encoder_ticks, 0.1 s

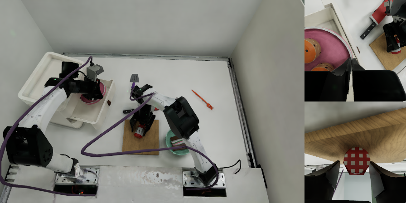R joints 42 134 102 -69 -21 59, 224 17 37, -39 13 -91, -33 -94 0, 59. L joints -3 89 73 -42 31 19, 354 210 182, 41 -54 -73, -57 -78 26, 4. Camera -89 -42 963, 47 0 -88, 3 -100 2
2528,3570,3204,1267,1807,2720,59,2016,3062,2874,1567,2402,2266,4

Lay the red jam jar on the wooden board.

2526,3539,3229,1210,1811,2718,60,2016,3068,2862,1583,2374,2325,0
